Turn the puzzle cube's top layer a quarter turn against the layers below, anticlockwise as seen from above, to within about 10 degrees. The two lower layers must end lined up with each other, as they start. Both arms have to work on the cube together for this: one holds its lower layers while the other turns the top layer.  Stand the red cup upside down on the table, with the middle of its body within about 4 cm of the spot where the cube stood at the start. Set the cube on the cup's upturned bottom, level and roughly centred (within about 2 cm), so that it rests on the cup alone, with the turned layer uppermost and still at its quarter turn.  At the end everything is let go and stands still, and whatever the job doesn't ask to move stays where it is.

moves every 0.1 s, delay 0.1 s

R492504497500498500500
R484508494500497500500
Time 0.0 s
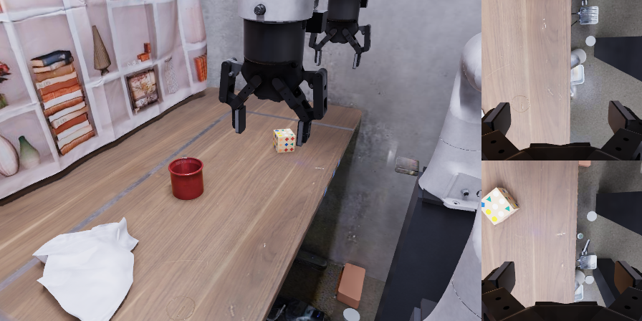C529 R561558472500600498591499458085e667470425 L509554361500600502590501457085e616472309

R472514489500494500500
R461520485500492500500
R455524482500491500500
R464520486499494499500
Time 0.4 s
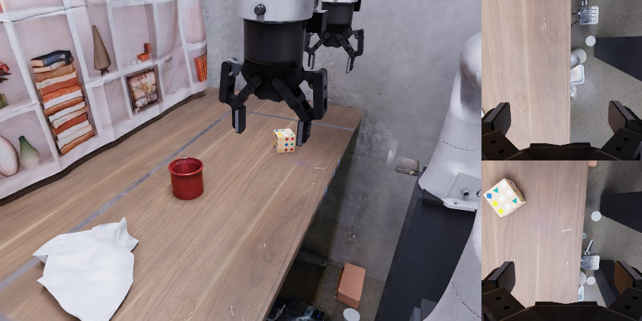C529 R555560469499600499593501463085e663469427 L509554361500600502590501457085e616472309

R463520487499494499500
R461520487499494499500
R456521484499492500500
R464518486498494500500
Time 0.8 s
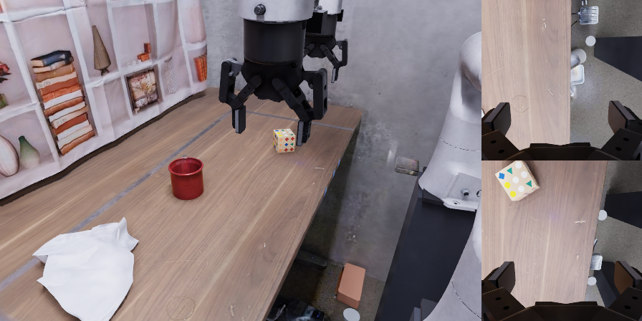C529 R545566466500600500595500469085e653465431 L509554361500600502590501457085e616472309

R463519485498493500500
R460520486498493500500
R456522484499491500500
R464519486499493500500
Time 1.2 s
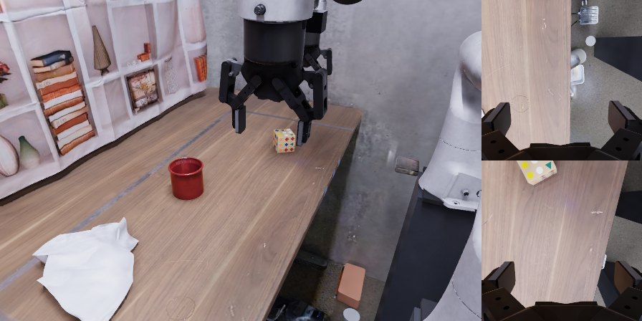C529 R535571462500600500597500475085e642463434 L509554361500600502590501457085e616472309

R462521486499492500500
R460522486499492500500
R456523485499491500500
R464519488499493500500
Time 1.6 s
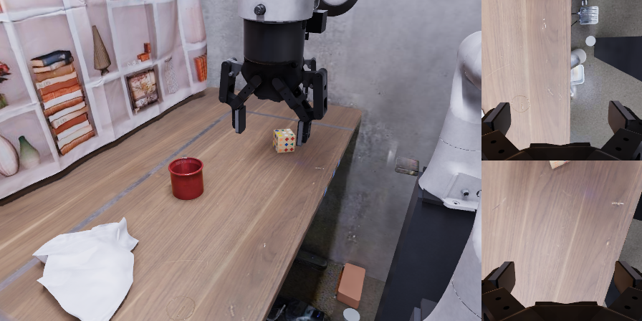C529 R526576458499600500598500481085e632463437 L509554361500600502590501457085e616472309

R462521488499492499500
R460522488500491500500
R456524486500490500500
R464520489501492500500
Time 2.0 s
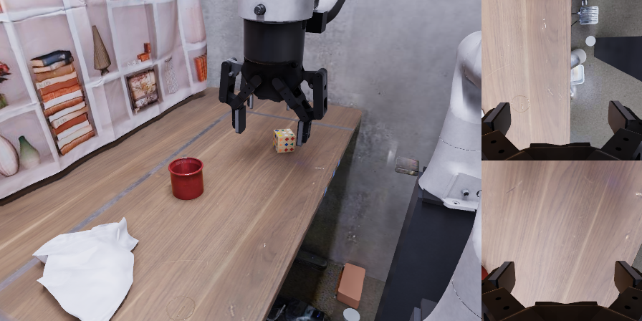C529 R516580454500600498599500487085e621464440 L509554361500600502590501457085e616472309

R463522489501492500500
R460522489501491500500
R455524487501490500500
R463520490501492500500
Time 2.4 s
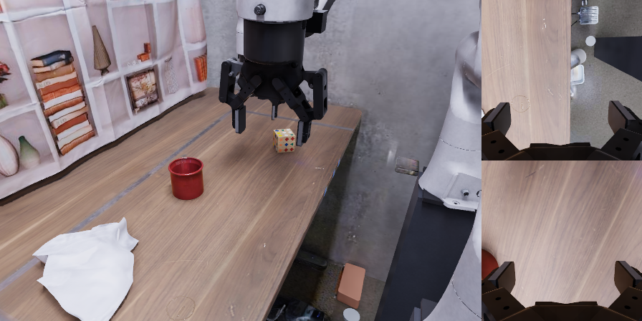C529 R506585450500600498600500494085e611467441 L509554361500600502590501457085e616472309

R461522489501492500500
R460523489501491500500
R455525487501490500500
R463521490501492500500
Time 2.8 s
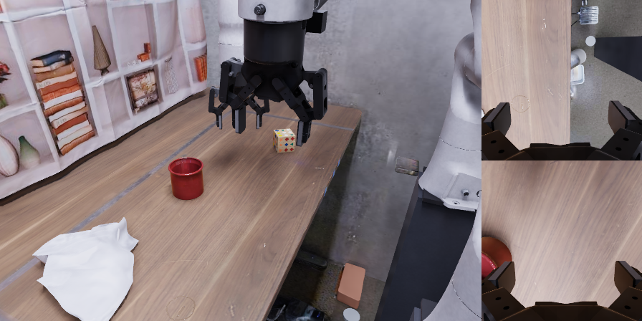C529 R497590446500600499600500501085e601471443 L509554361500600502590501457085e616472309

R461522489501492500500
R462522490501492500500
R463521490501491500500
R465520490501492500500
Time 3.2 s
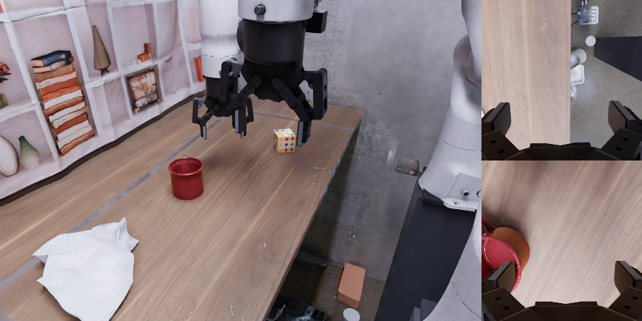C529 R487595443500600499600500507085e592476444 L509554361500600502590501457085e616472309

R473517493501493500500
R477514494501494500500
R481512496501495500500
R483510496501495499500
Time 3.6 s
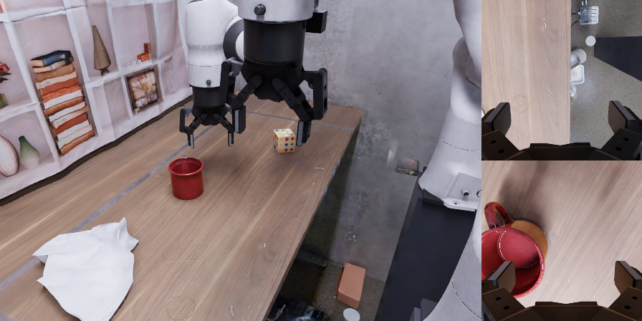C529 R480599440499600499599501512085e585481444 L509554361500600502590501457085e616472309

R485509496501496499500
R487509497501496499500
R489508497501496499500
R490508497501496498500
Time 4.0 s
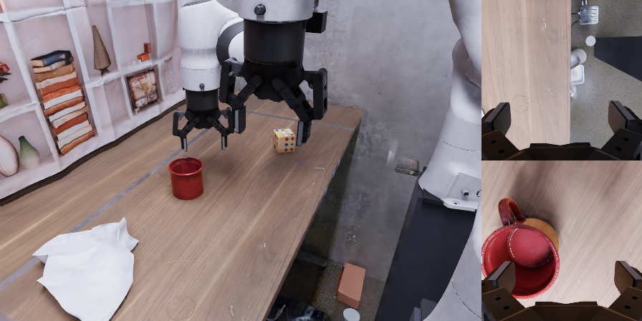C529 R476601439498600499599502513085e582483444 L509554361500600502590501457085e616472309

R491508497501496498500
R493507498501496498500
R496506499501497498500
R498504500501497498500
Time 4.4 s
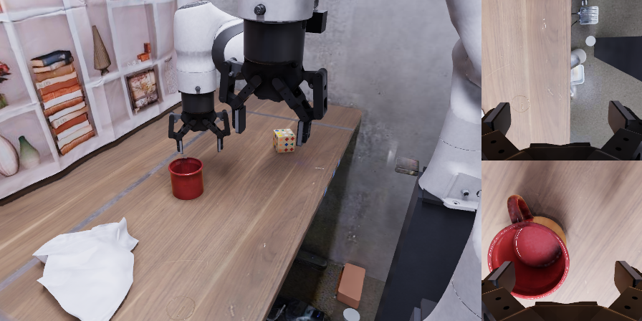C529 R474602438498600499599502515085e580485444 L509554361500600502590501457085e616472309

R500503501501497498500
R500503501501497498500
R501503501501498498500
R500503500
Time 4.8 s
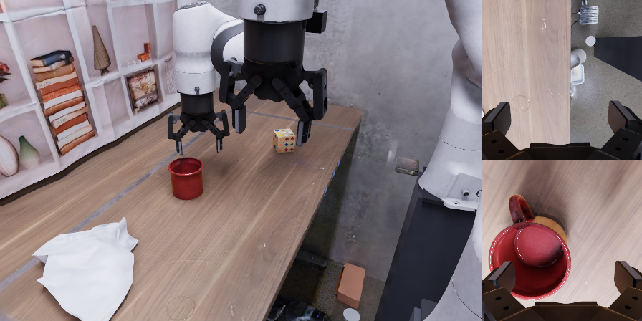C529 R473602438498600499599502516085e580486444 L509554361500600502590501457085e616472309

R500502500
hold
hold
hold
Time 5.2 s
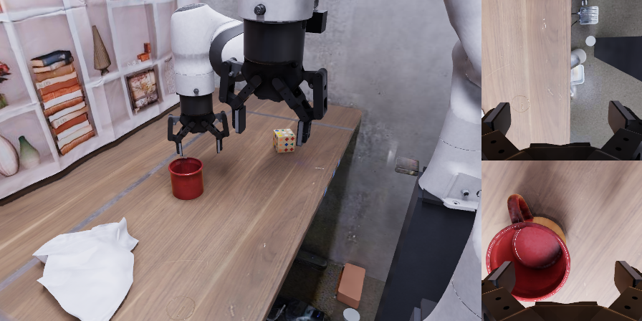C529 R473603438500600499599500517085e579486444 L509554361500600502590501457085e616472309

hold
hold
R501510498500500500477
R502520497500500500477
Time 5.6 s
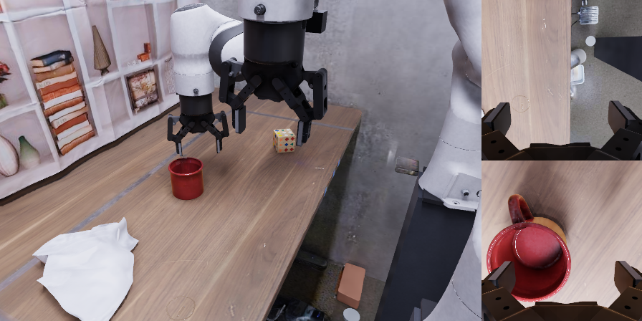C529 R473603438500600499599500517083e579487444 L509554361500600502590501457085e616472309

R502531496500500500480
R501537496500500501490
R498534496
R497528497
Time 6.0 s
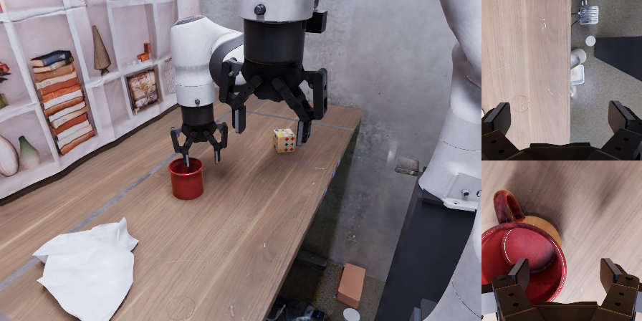C529 R475610438502600499598498518061e576489444 L509554361500600502590501457085e616472309

R496517499501501503500
R496507500501502503500
R495501500501502503460
R494499500501502504460
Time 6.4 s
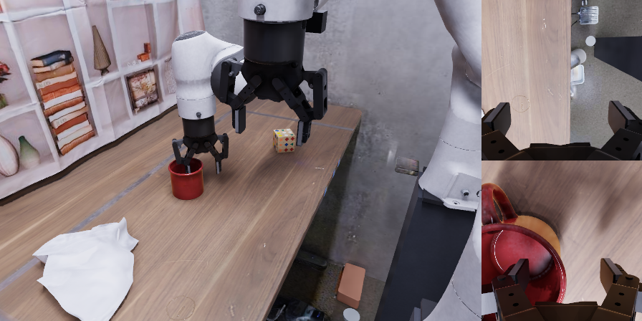C529 R475616437503600499598497519060e574492445 L509554361500600502590501457085e616472309

R495499500501502504460
R496500500501502503460
R498501500501502502461
R500501501501502501470
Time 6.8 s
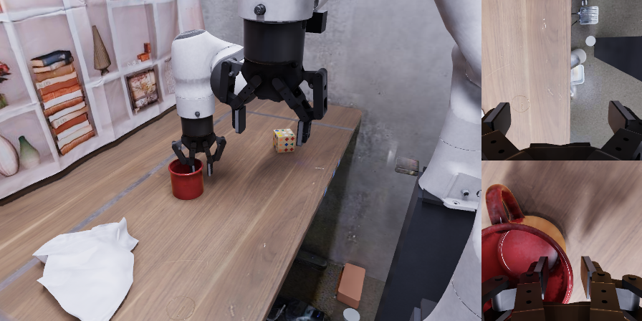C529 R474615437501600499598499518024e574492444 L509554361500600502590501457085e616472309

R501501501500501501480
R502501501500500501490
R503502500500500500492
R503501500500500500492
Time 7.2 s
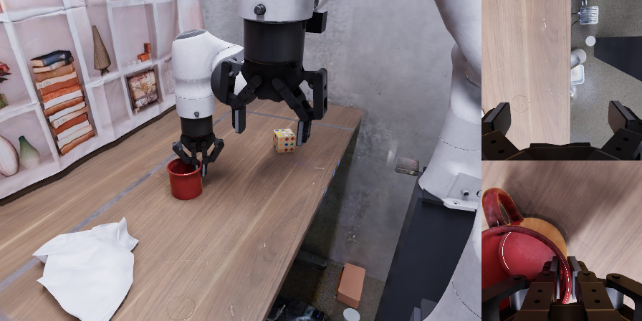C529 R473615437500600500598500517008e574492444 L509554361500600502590501457085e616472309

R503501500500500500492
R503501500
R504501500
R504501500
R504501500
R505492501497501500492 L499501505503501499500
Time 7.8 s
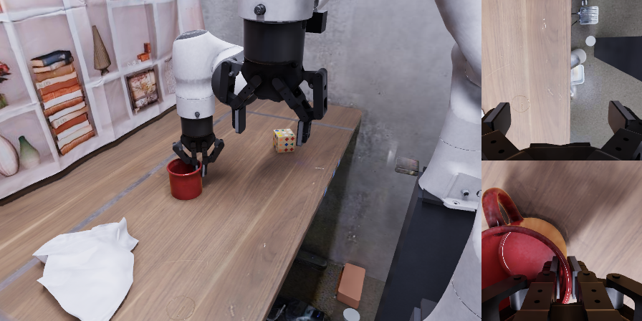C529 R473616437499600500598501517008e574491444 L509554361500600502590501457085e616472309

R506483501495501500492 L498502510506501498500
R507468502490502501492 L496503519511502496500
R508454502486503502492 L495504526515503495500
R507443503484503503492 L494506530516504494500
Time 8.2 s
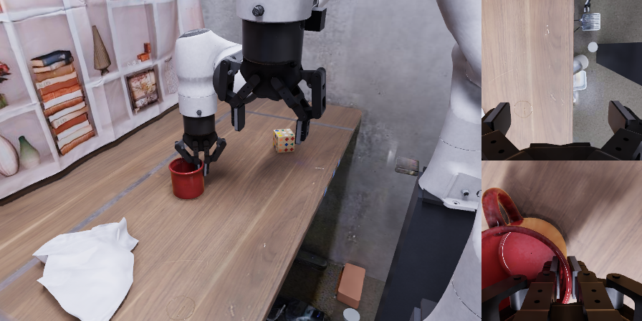C529 R474614437499600496599502515008e576490445 L509554363501600507590502457085e615472309

R511437505481503504492 L492508536518505493500
R516436505478502504492 L491508540520505492500
R516449502482501503492 L492507533516504493500
R521455504480501503492 L491507535518505492500
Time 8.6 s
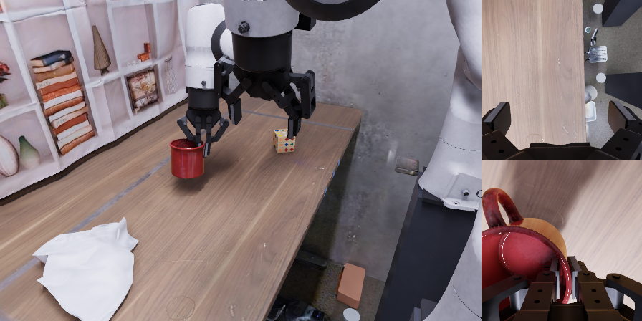C529 R476601440494598480599508508008e583483450 L507556371507597525589506454085e610470307

R523458503478502504492 L490507539520505492500
R526458504474502505492 L488507544523506491500
R527455507473502506492 L487509546524506491500
R528453509473503507492 L486510547524506491500
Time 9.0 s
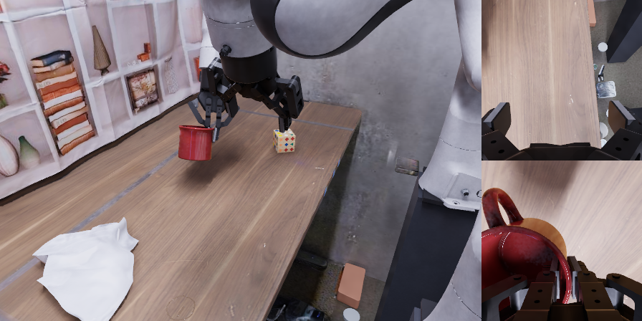C529 R482593443490591461599512501008e591478454 L506557382515588544587509452085e601467307

R527451508473503508492 L485510547524506491500
R526450506472503509492 L484510547524505492500
R524449504472503509492 L484510547524505492500
R523448504472503510492 L485510547523506492500
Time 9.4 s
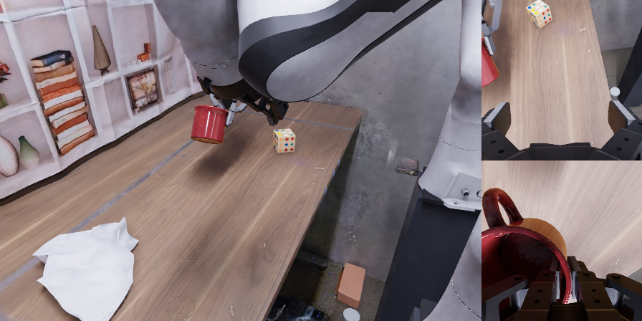C529 R490584448483578440598514490008e599474457 L503558395524572565586515452085e588465310

R521448504472503510492 L486510546523507491500
R521447505473503511492 L485510546524507491500
R520447506473504512492 L484510546524507492500
R520446508473504512492 L483512546524507492500
